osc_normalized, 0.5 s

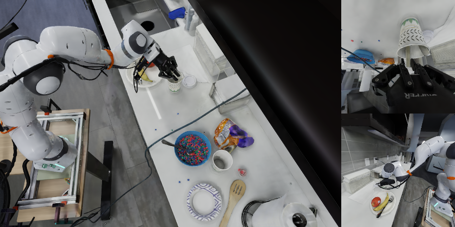R 623 303 138, 61 -38 -69, 52 86 0, 25. Camera 553 -354 1067, 2 44 -90, 100 -7 -1

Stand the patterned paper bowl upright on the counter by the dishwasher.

[-0.143, 0.004, 0.521, 0.004, -0.001, 0.001, 0.43]
